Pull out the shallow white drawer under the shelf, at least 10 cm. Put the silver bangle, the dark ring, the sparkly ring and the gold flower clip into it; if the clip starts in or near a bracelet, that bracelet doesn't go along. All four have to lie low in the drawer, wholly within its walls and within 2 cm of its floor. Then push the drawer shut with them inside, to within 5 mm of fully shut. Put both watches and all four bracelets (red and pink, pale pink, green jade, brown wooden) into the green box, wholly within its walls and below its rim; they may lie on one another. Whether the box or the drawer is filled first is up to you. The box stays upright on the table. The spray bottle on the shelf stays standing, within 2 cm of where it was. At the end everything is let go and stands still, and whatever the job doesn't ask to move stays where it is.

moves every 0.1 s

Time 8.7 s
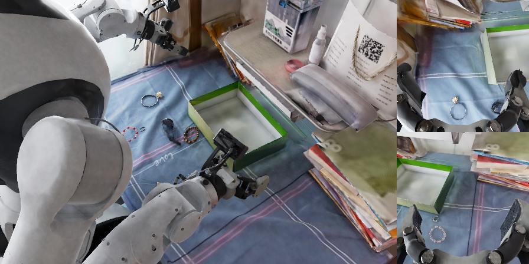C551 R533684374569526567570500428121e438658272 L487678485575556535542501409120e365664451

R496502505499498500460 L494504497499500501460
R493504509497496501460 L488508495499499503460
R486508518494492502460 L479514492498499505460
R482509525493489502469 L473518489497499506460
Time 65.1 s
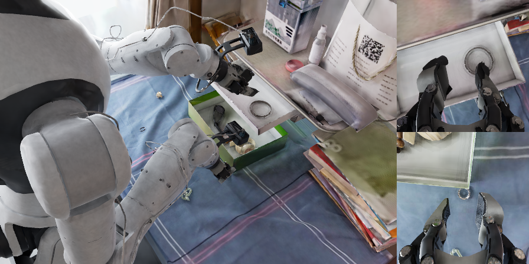C551 R522731399538588528559500419039e456681316 L536672427574563522528500404037e424663444

R508512504496501505500 L473497513
R507513503497501503500 L468499518e470510512
R504513502 L468500519e468509511
R502511500 L467501519
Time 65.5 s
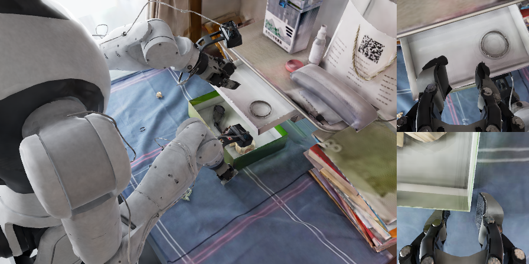C551 R524736401535590525558500419039e458681320 L524671433575563522529500404037e414666449

R501507499 L468501519
R500504498500500501461 L468501518
R499504498499500501461 L468501518
R498504498499500501474 L468500519500499501500
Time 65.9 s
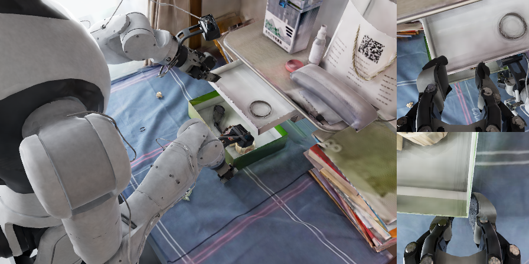C551 R524736401535590525558500419020e459681321 L511671440574563522529500404037e400667454

R498504498499500501481 L467500519
R498504498499500501481 L467500518
R498504498499500501481 L468501519
R498498497 L467503518499500502500
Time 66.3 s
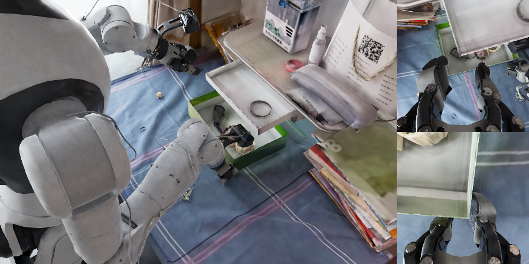C551 R524736401535590525558500419020e458681320 L498671447574564522529500404037e386665459

R497491497 L467505517e461485516
R494482494503500495490 L468511514499499503500e463483514
R491477492507500489490 L468517511500499505500
R484477487508500487490e464494468 L471524504499500507500
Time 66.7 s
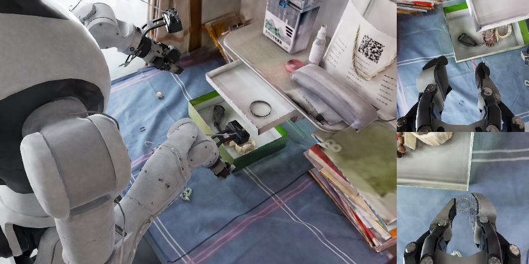C551 R522729399543585531558500419020e453681315 L486676451570568522530500405037e372659462

R481476486508500486490e462490466 L474528500498500508500
R484480489506500490490 L477530497497500509500
R488484492504499494490 L479531495497500509500
R496490495502500496490 L479532495498499509500
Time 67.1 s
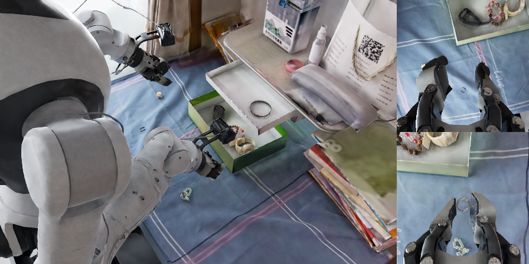C551 R517721396553576538558501419020e444678305 L477688450562576519530500405037e366657461

R499497496 L479533493497500509500
L479533493497500509500
L479534494498500509500
L479533494498500509500
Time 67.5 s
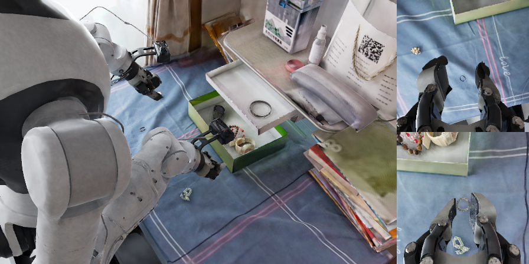C551 R516721396553576538558500418020e443677304 L469700448552584517531500405037e362657460

L479533494497500509500e494496500
L479533493497500509500
L479533494498500509500
L487520496498500505500
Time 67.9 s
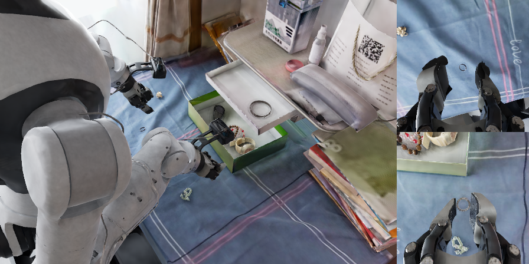C551 R517721395554575538558500418020e443677304 L462712445542590514531500405037e360656459

L490516496498500504500
L489517496499500505500
L491513497499500504500
L494508497499500502500
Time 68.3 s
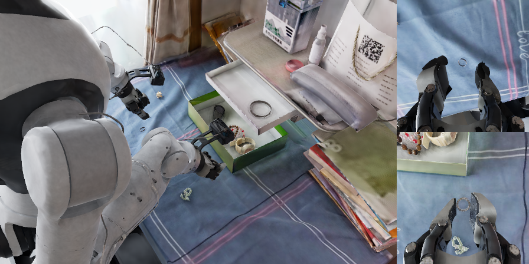C551 R517721395554575538558500418020e443677304 L459717444538592512532500405037e359656458

L495508498499500502500
L494509498499500503500
L494509497499500503500
L494509497
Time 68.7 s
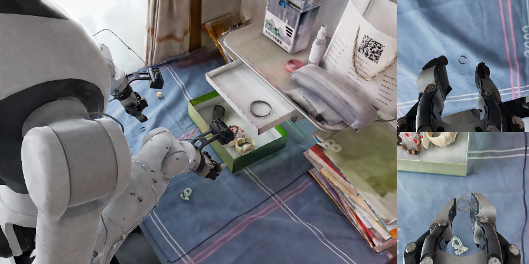C551 R517721395554575538558500418020e443677304 L457720444535593512532500405037e359657458

L494510497499501502500
L495507497
L496505498499500502500
L496506497
